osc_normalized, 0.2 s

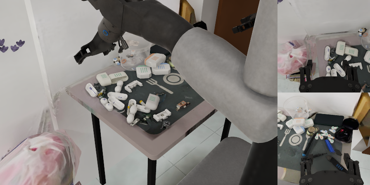R 254 -219 162, 79 14 -59, 16 -99 -2, 72. L 459 208 156, 64 -11 -76, -18 -98 -1, 72. Camera -119 650 579, 54 -58 -61, -73 -68 0

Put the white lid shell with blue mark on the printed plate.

[0.000, 0.000, 0.000, 0.000, 0.000, 0.000, -0.98, -0.056, -0.045, -0.079, 0.053, 0.306, -0.017, -1.00]
